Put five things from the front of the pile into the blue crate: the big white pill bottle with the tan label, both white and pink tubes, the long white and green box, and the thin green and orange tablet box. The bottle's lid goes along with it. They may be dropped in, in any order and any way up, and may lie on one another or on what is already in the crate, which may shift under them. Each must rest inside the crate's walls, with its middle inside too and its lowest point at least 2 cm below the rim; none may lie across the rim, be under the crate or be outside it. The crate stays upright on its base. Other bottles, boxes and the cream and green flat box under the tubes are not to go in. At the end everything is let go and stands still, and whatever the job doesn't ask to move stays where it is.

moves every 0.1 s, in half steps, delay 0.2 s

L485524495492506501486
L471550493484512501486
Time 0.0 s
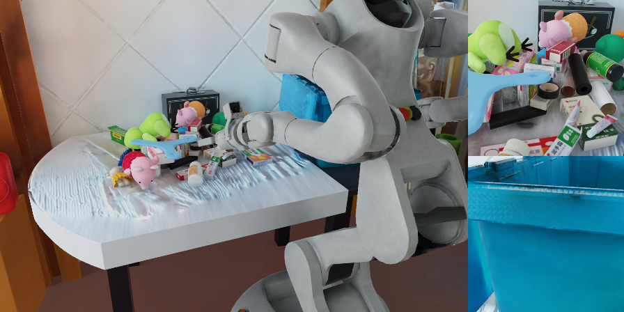C522 R607602578463535586592499540119e648530430 L489606546466545583592495540119e544546391

L469562494480516500478
L469562494480516500486
L478544498486512499493
L478542498486512499495
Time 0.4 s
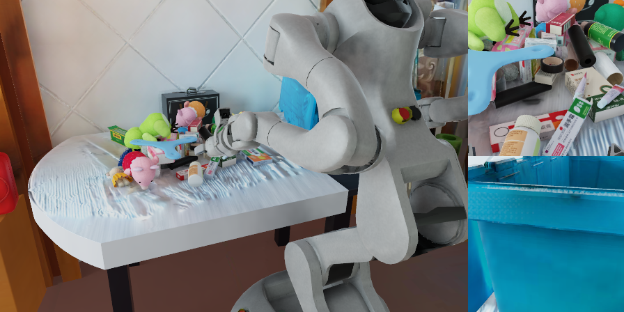C522 R607602578463535586592499540119e648530430 L483616543472554579594501533093e538550392

L474546495484512499495
L474544495486512501500
L488524500492508501500
L490522498492506499500
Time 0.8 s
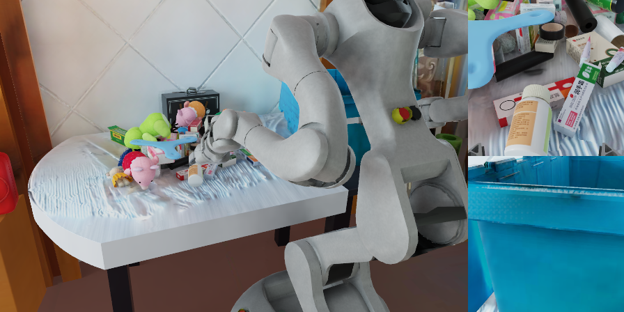C522 R607602578463535586592499540119e648530430 L478626541478563575597504525084e528556394

L491524496492506499500
L489524496492506501500
L492518499494504499500
L492514499496504499500
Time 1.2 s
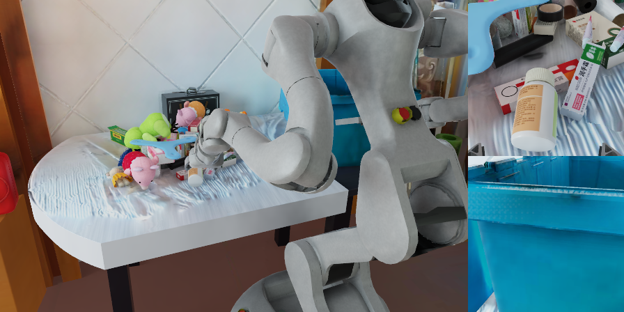C522 R607602578463535586592499540119e648530430 L475631539481567572598506521084e522558396

L494512499
L496512499496504499500
L496508501e479498502
L496508499496502499500
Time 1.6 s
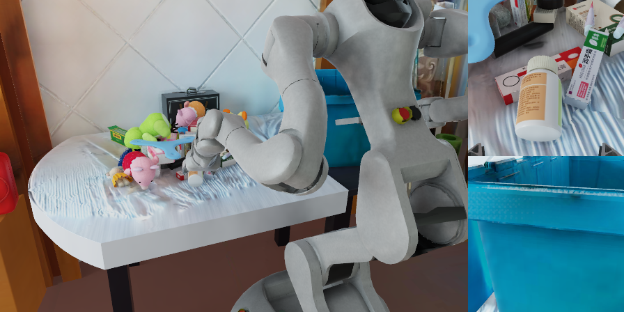C522 R607602578463535586592499540119e648530430 L474634539482569570598507518084e518558396

L494510497
L496508499498502500500
L498504500
hold
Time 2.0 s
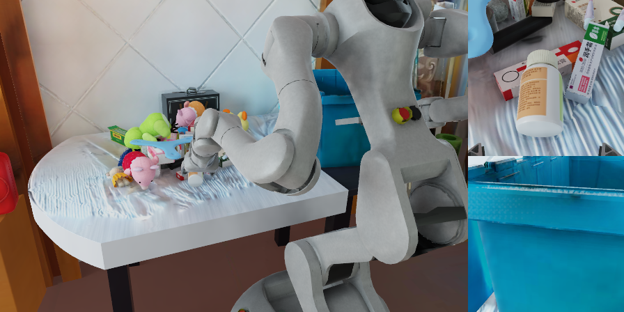C522 R607602578463535586592499540119e648530430 L473635538483571569598507517084e515558397

hold
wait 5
L493508529500502500500
L486518556500504500500
L483518560500504502500
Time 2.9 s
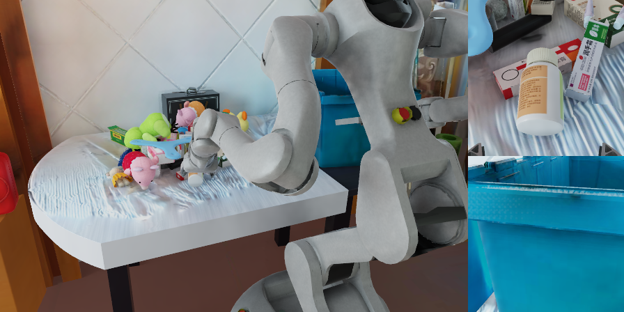C522 R607602578463535586592499540119e648530430 L473636539484571569599507516084e514559398

L482522556500502502495
L483530548500502502495
L480528541
L482522533
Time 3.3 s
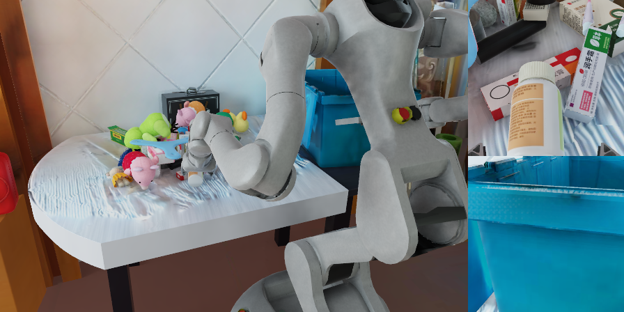C522 R607602578463535586592499540119e648530430 L472641550487571569599506513081e506566406

L485518528
L486516520
L487512516
L490506510
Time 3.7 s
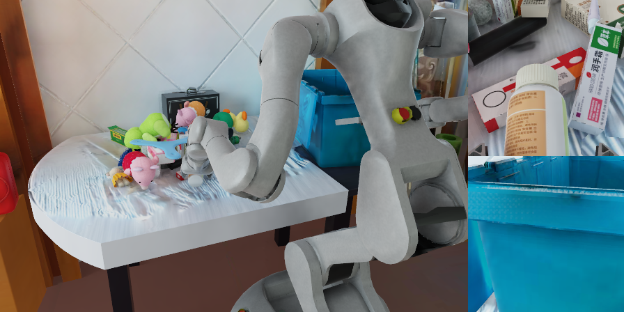C522 R607602578463535586592499540119e648530430 L470645556487571569599506512079e502571412

L490506508
L491508506
L491508506
L492506509
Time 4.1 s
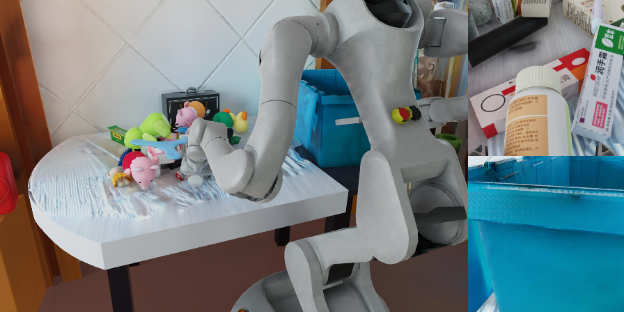C522 R607602578463535586592499540119e648530430 L469647558487571569599506512079e501572414

L492506509
L491506506
L491506502
L494502501500500502492
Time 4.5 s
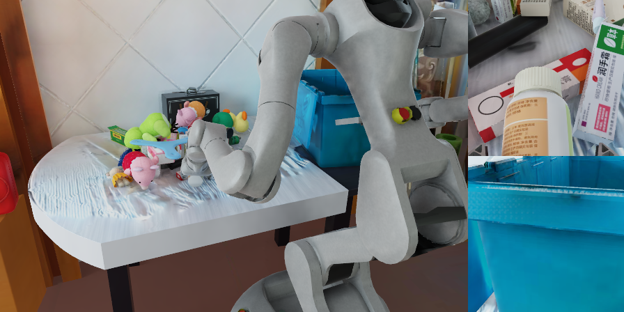C522 R607602578463535586592499540119e648530430 L469648560487571569599506512079e500573415

L494500501500500502492
L494500501500500502484
L494500499500500502484
L496500499500500502484
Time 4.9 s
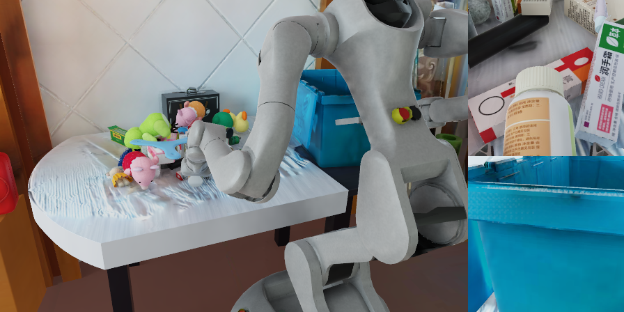C522 R607602578463535586592499540119e648530430 L469649560487571569599506512068e500573416

L496500499500498502484
L496502497500498502484
L496500497500500502492
L496500497500500502492
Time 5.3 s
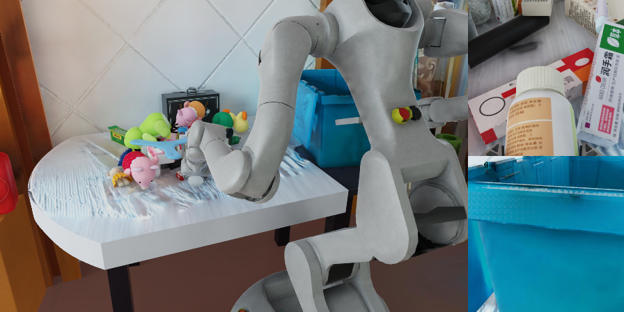C522 R607602578463535586592499540119e648530430 L469649560487571570599506513055e500573416

L496500497498500502492
L496502497
hold
hold
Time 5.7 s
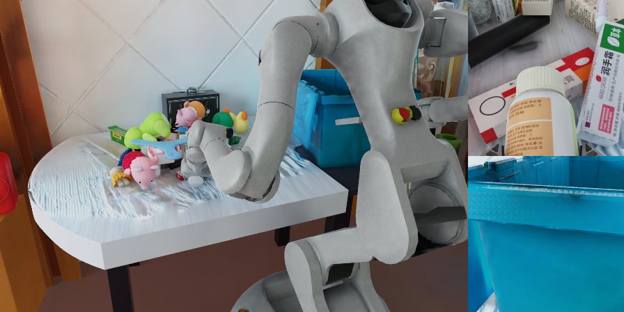C522 R607602578463535586592499540119e648530430 L469649560487571569599506513055e500573416

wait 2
L502478500
L508456501
L519430508504504501490
L530418512506508499490
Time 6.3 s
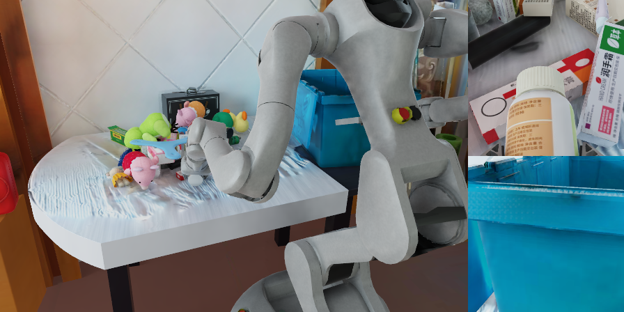C522 R607602578463535586592499540119e648530430 L468647560486571569599507513055e499573416

L544408516507514497490
L551400520507518497490
L560396527509522498490
L565400532511524498490
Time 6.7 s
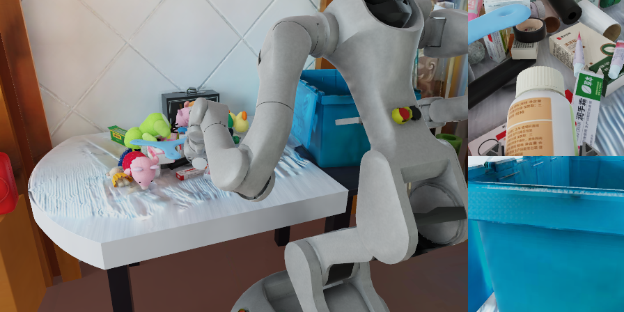C522 R607602578463535586592499540119e648530430 L474630562491569572600506507055e497572415

L569404535513526496490
L571406535513526496490
L576410538513528496490
L580412543513530498490e448488539
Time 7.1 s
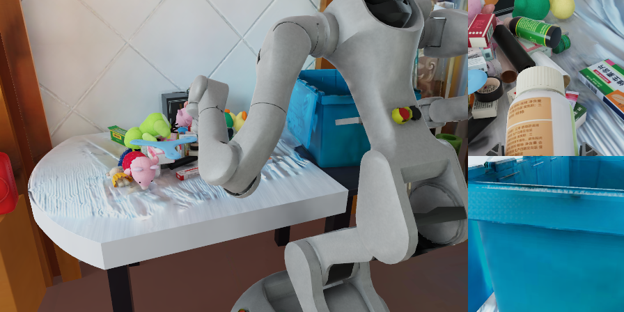C522 R607602578463535586592499540119e648530430 L487610568505563577599504490055e491570418

L579418545513530498490e443486546
L577422545513530498490
L583426546511530496490
L587426548513530496490
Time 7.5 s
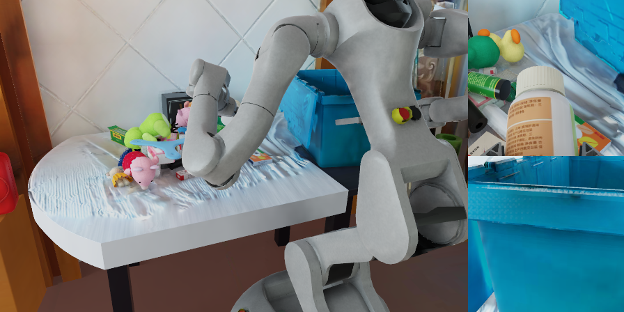C522 R607602578463535586592499540119e648530430 L504594575522557579595504471055e483569426

L573438544511524498490
L560448537509520498490e457482555
L553456532507518497490e460478550
L551460534506516499490
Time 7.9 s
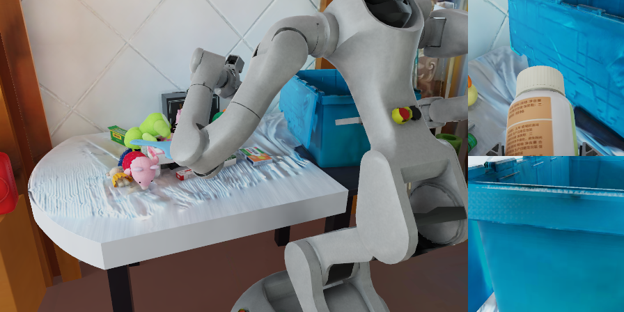C522 R607602578463535586592499540119e648530430 L521582583539551577588503453055e474569439

L555458534508516499490
L553460534506514499490
L555462534507514497490
L556464537507514497490e473476560
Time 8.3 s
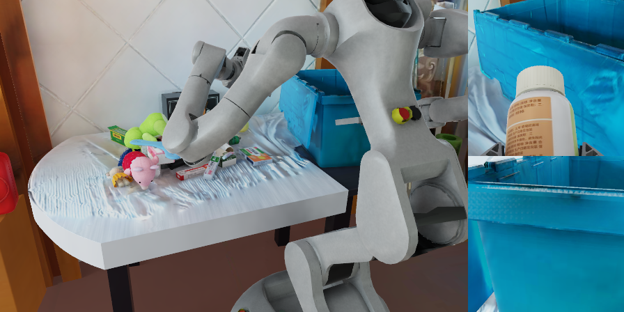C522 R607602578463535586592499540119e648530430 L533575588549548573582504443055e468566450

L555464534507514497490e473474558
L550466536504514499490
L558466537505514497490
L556464537505512497490
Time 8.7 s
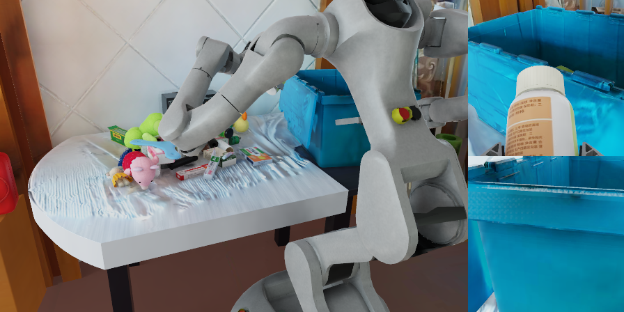C522 R607602578463535586592499540119e648530430 L545570594557545569576504435055e464563462

L556466537505510497490
L558470539504510499490e497482573
L556474539502510498490e497480571
L558470537503510496490
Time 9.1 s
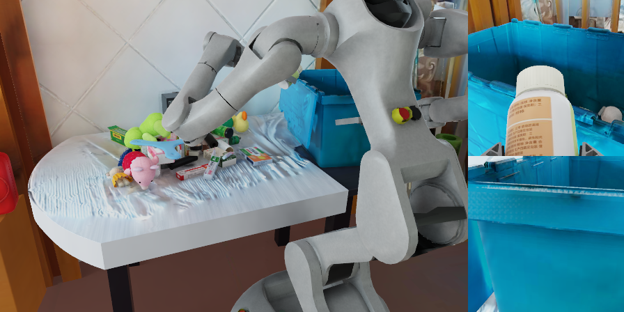C522 R607602578463535586592499540119e648530430 L558566600564543564569503428055e463562477

L562472538503510496490
L562476538502508498490
L560478539500506498490
L562482538498506498490
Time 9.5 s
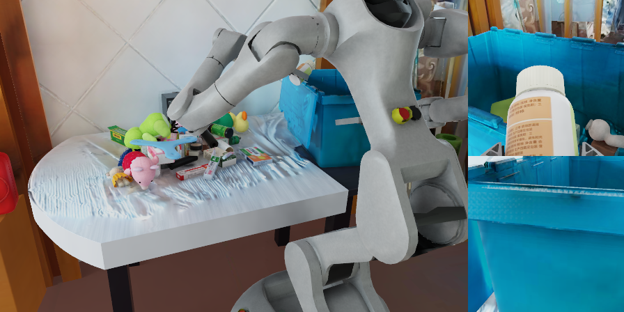C522 R607602578463535586592499540119e648530430 L570564605569543558564502423055e465559491

L560484537500506498490e521478565
L562488538498506498490e521476563
L567486537498506498490
L567486533498506498490
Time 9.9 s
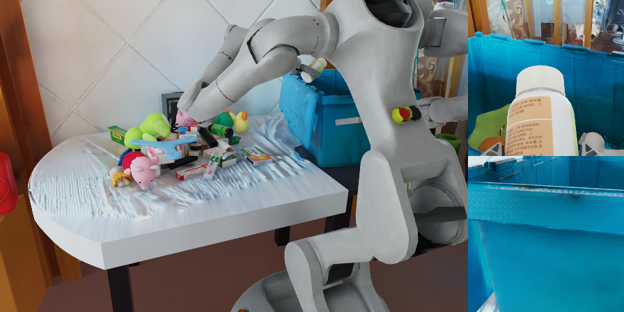C522 R607602578463535586592499540119e648530430 L583563612572543555560501420055e470557504

L567490535496504497490
L565494536494502499490
L561496532
L539494521
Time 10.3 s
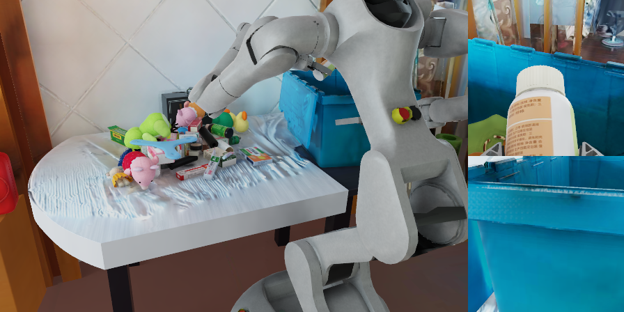C522 R607602578463535586592499540119e648530430 L596562618574544550557497418055e476554515

L531498518498500500490e516482525
L531502518496500499490e516478525
L532496516
L528496513496500497490
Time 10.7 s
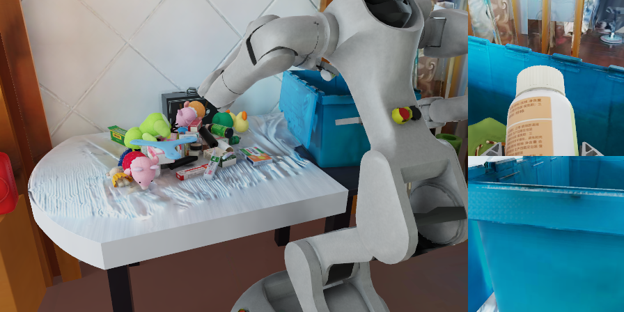C522 R607602578463535586592499540119e648530430 L603564622574546549557496418055e482552522

L524496511
L521498506
L518500503e504484511
L513500504498500500490e500482510
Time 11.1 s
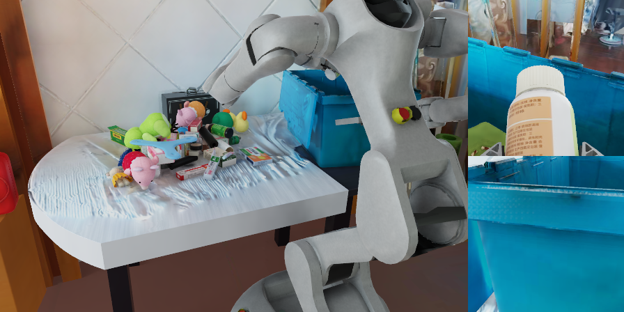C522 R607602578463535586592499540119e648530430 L608563625574546548557494418055e485549526

L509496508
L509496506
L514498503
L511496504498500500490
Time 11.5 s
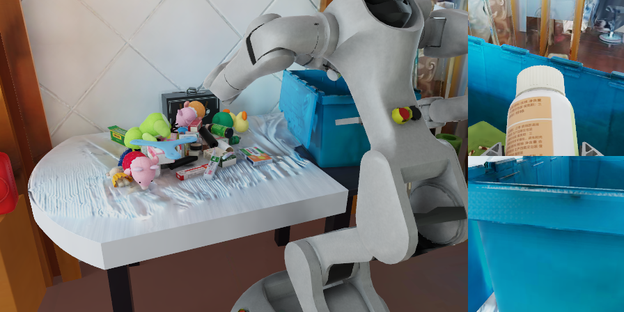C522 R607602578463535586592499540119e648530430 L610564625574547548557493418055e485547528

L508496503e501488506
L504496499
hold
L502496500
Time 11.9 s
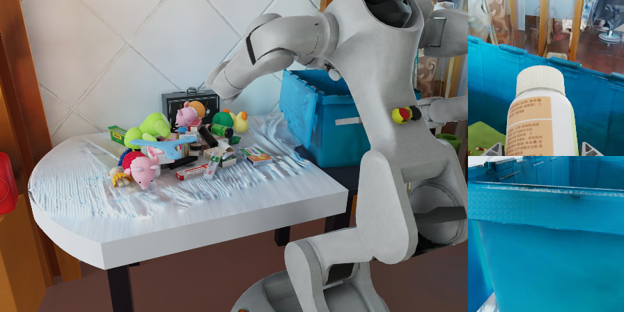C522 R607602578463535586592499540119e648530430 L612564626574548547557493418055e486546529

L504496501
L504496501
hold
hold
hold
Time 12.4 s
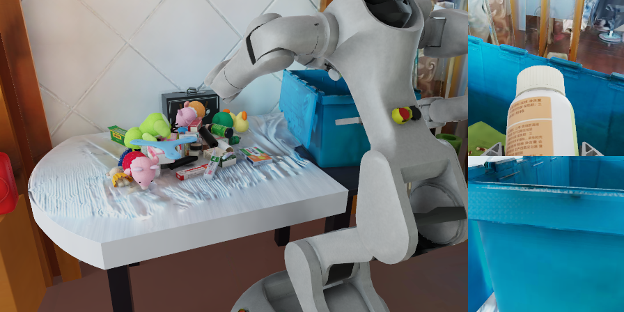C522 R607602578463535586592499540119e648530430 L611564626574548547557493418055e486546529

L502498498500500498528
L500500498500500498528
L500502498500500500520
hold
hold
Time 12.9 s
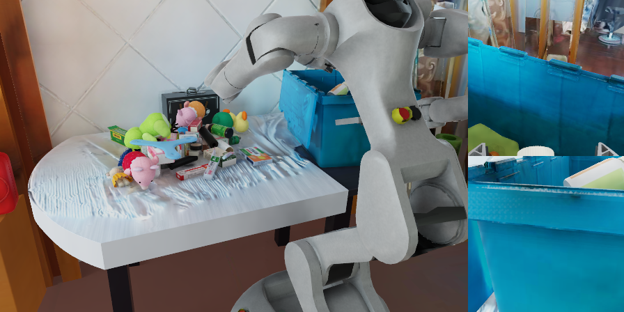C522 R607602578463535586592499540119e648530430 L612564626574547548557492418080e486546529

hold
hold
L471498493497498504495
L441496489495496507495
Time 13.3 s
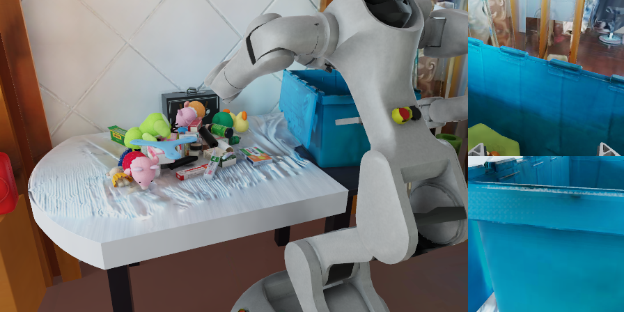C522 R607602578463535586592499540119e648530430 L612564626574547548557492418081e486546528

L434496492495496507500
L432498492495494507494
L429498487493494507494
L423502488492494509500e453462477
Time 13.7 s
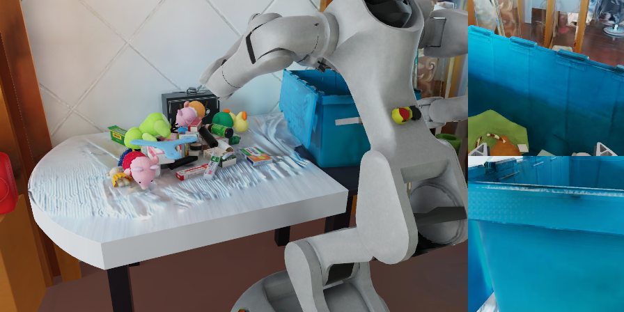C522 R607602578463535586592499540119e648530430 L602563624571551548559492420075e481544526

L423504488494494509494e450454475
L414498494496490509494
L418498491494490509500
L421506488492492509494e461462470
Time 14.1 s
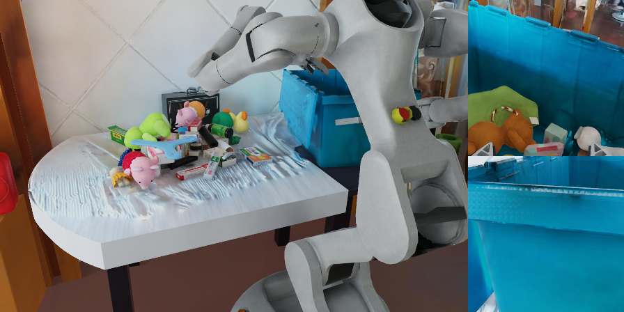C522 R607602578463535586592499540119e648530430 L588563621567557547563491423067e474538522

L421506486492492509494e457454466
L416500493495490507500
L419504489495490507495
L421512486492492509495
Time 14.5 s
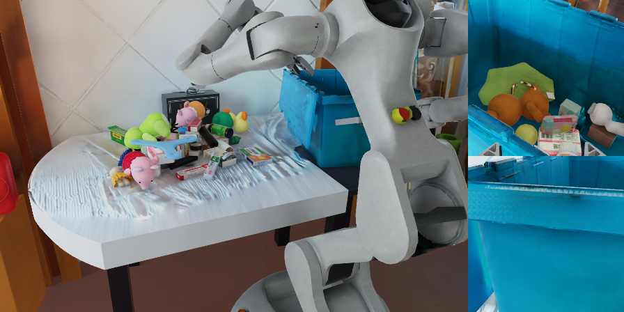C522 R607602578463535586592499540119e648530430 L574564618561563548567490427059e467532517

L422514484492492509500e468454464
L424512482493492507494e467448459
L414504492495488507494
L421508490494488509500
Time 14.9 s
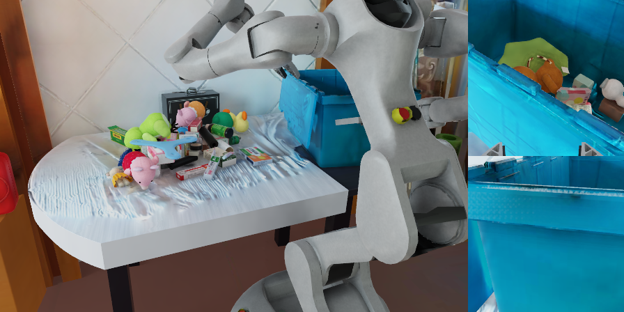C522 R607602578463535586592499540119e648530430 L559567614556569546571490430053e461526511

L424516484492488509494
L424520482490490508494e481460462
L424522482491490506500e481454460
L421508490495488507494
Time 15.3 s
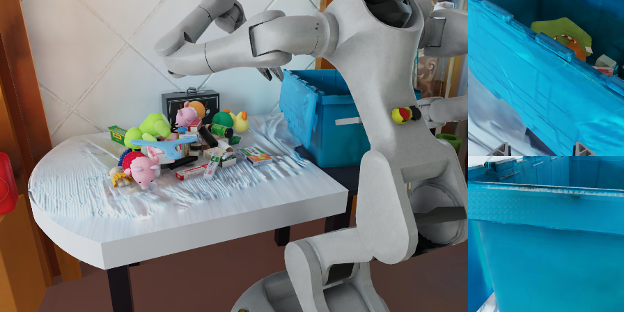C522 R607602578463535586592499540119e648530430 L545570611548574546576490436044e457521504

L425514486493488507494
L428526481491488506500
L428530481491486506500e490470466
L429534479490486508500e490466468
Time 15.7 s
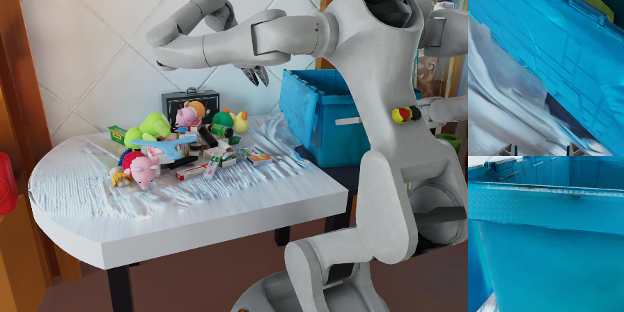C522 R607602578463535586592499540119e648530430 L531574608541579545581491442036e454515498

L425516488495486507500
L431524485493486507500
L433538480491486506500
L435540480491486506500e495478481
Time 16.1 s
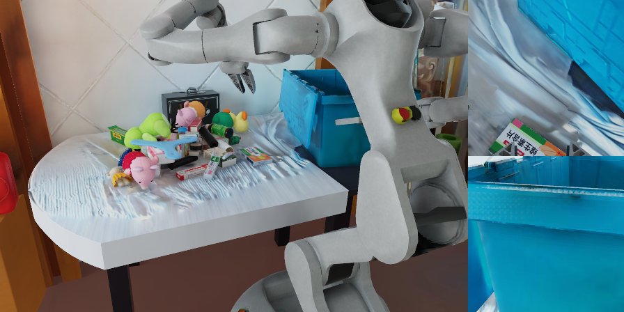C522 R607602578463535586592499540119e648530430 L517581604533584543586492450036e453511493

L435546478488484508500e497476483
L435528490493482507500
L439534489493482507500
L442548481491482506500
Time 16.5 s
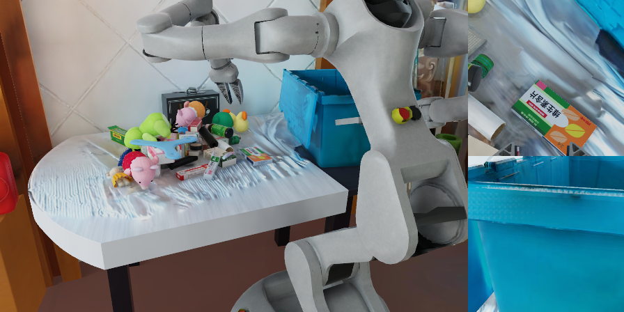C522 R607602578463535586592499540119e648530430 L505590600525588540591493460036e452508490

L447556478489482506500e500488498
L449558478487482506500e502484502
L448538493493480507500
L455546492493480507500
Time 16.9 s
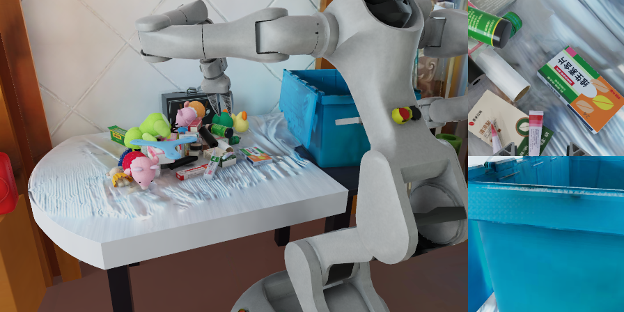C522 R607602578463535586592499540119e648530430 L495602595516593534596494471036e452508489

L461552489491482506500
L477536494493488503500
L487530496495490503500e504490511
L489534494495490503500e504490513
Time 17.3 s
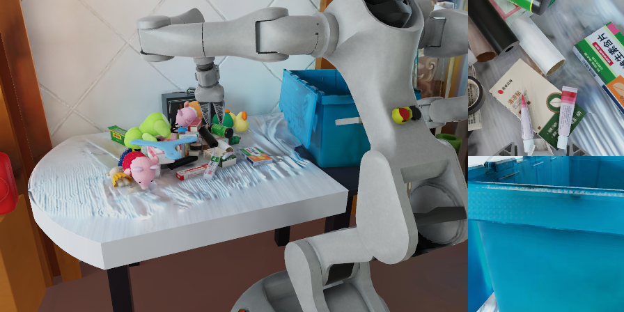C522 R607602578463535586592499540119e648530430 L486610593508595530599498483036e452508491

L487518506499490504500
L491516504498492502500
L492518501498492502500
L494516501498494500500
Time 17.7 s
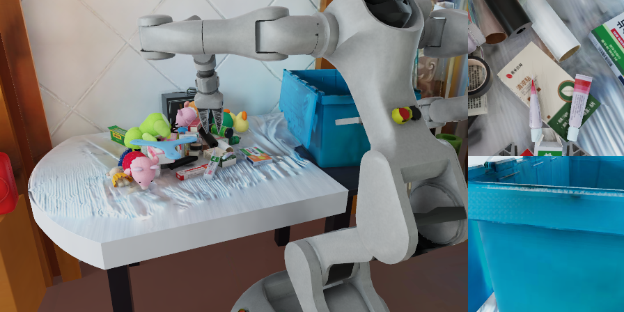C522 R607602578463535586592499540119e648530430 L484617591504596527599499489036e453507493

L496516499498496500500
L496514499e503490507
L496512499498496500500e503486507
L492498511502496502500
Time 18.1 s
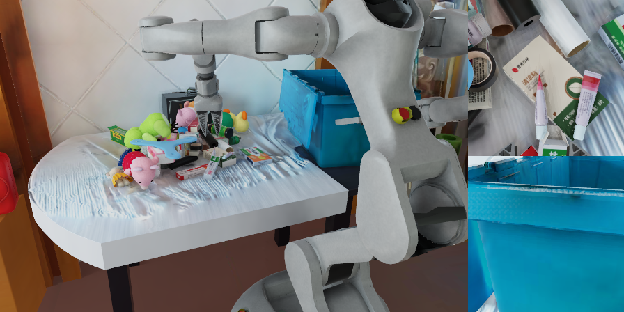C522 R607602578463535586592499540119e648530430 L483620590502597525600500493036e453508494

L495502507502496502500
L498506502
hold
hold
